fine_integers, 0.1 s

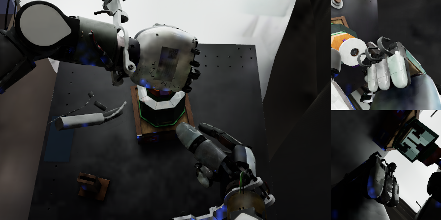R 420 -76 121, 92 28 26, -37 51 78, 68, tips 37 118 69, 41 25 77, 23 74 2, 36 73 -13, 47 71 -29. L 516 -15 205, 26 -3 -96, -6 -100 1, 47, tips 34 -108 78, 31 -33 82, 25 -73 17, 41 -70 5, 56 -67 -8. Camera 165 -14 701, 46 -1 -89, -2 -100 0
42012,-7551,12080,4319,13174,10413,6803,3706,11840,6937,4099,2455,7668,2275,7415,190,3588,7299,-1296,4719,7088,-2898,51647,-1451,20532,30918,-882,4130,4750,3352,-10767,7843,3121,-3257,8153,2545,-7315,1677,4073,-6975,480,5644,-6670,-757

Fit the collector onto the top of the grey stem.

41993,-7543,12084,4327,13172,10433,7326,3708,11827,6938,4112,2533,7655,2276,7415,190,3588,7299,-1296,4719,7088,-2898,51624,-1499,20272,30909,-889,4133,0,3351,-10786,7844,3114,-3205,8165,2548,-7316,1681,4073,-6975,480,5646,-6670,-753
